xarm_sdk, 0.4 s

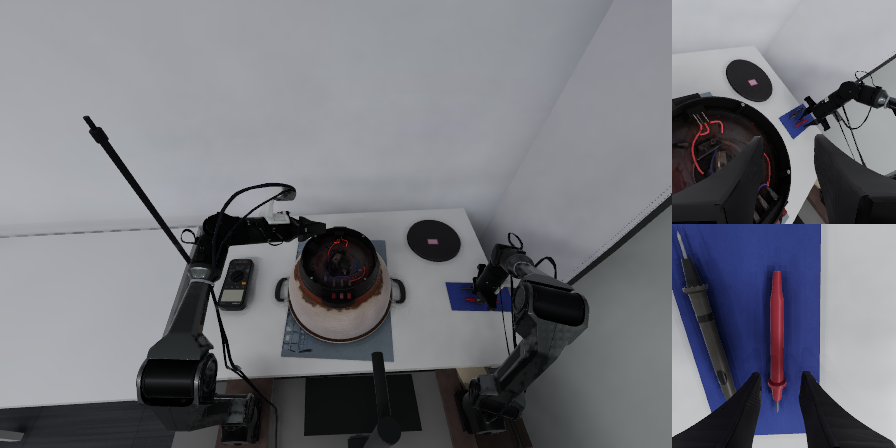R 291 -393 37, 0 0 -100, -99 15 0, 25. L 326 91 359, 34 -85 -39, -59 -52 62, 34. Camera -122 44 891, 65 0 -76, -3 -100 -2
right.set_servo_cartesian([290.9, -392.7, 36.5, 179.8, 0.1, -98.6])
right.set_gripper_position(244)
left.set_servo_cartesian([325.6, 91.0, 358.6, 122.4, -42.8, -1.6])
left.set_gripper_position(327)

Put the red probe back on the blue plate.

right.set_servo_cartesian([293.9, -394.2, 92.4, 180.6, 0.0, -98.7])
right.set_gripper_position(254)
left.set_servo_cartesian([325.6, 91.1, 358.6, 122.5, -42.8, -1.6])
left.set_gripper_position(329)
